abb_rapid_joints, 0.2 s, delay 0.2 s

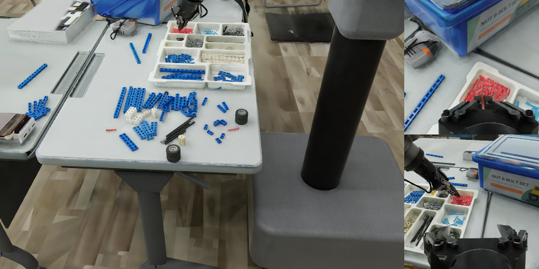R joints -125 68 70 136 31 -27 -25, 290 -334 122, 78 19 -60, 23 -97 -1, 88. L joints 154 89 -91 -82 -109 21 -21, 478 -240 30, 29 -50 -82, -86 -50 0, 3. Camera 326 934 568, 5 -77 -64, -100 -7 0
T_ROB_R: MoveAbsJ [-125.0,67.8,69.9,135.5,30.6,-27.0,-24.8], vmax, fine, tool0;
T_ROB_R: g_MoveTo 87.8;
T_ROB_L: MoveAbsJ [154.4,89.1,-91.2,-82.1,-108.8,21.4,-20.8], vmax, fine, tool0;
T_ROB_L: g_MoveTo 3.2;

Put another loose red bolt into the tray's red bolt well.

T_ROB_L: MoveAbsJ [154.5,89.1,-91.1,-81.8,-108.7,21.4,-20.6], vmax, fine, tool0;
T_ROB_L: g_MoveTo 18.2;
